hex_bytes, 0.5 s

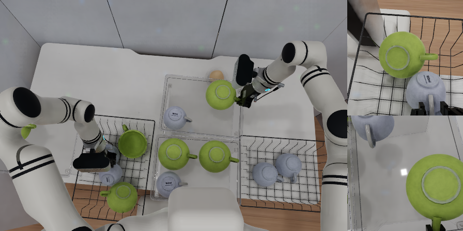R 235 865 318, -19 98 0, 21 4 98, 12. L -237 934 103, 3 95 -30, -100 3 -1, 31. Camera 1032, 0 96 29, 100 0 0

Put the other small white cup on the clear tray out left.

7F67FE837800800800FFF80180589B8008008008E0
